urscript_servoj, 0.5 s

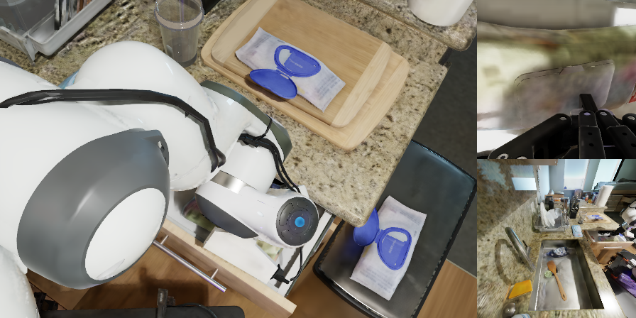R joints -13 20 -28 -142 84 147 -88, 371 -282 -53, 43 16 -89, 42 84 35, 0. Camera 4 -198 846, 47 -9 -88, -4 -100 8
servoj([-0.2315, 0.3564, -0.4810, -2.4863, 1.4663, 2.5723, -1.5329])
rq_move(255)

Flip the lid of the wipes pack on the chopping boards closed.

servoj([-0.1660, 0.0925, -0.5200, -2.5003, 1.0701, 2.6625, -1.2213])
rq_move(254)
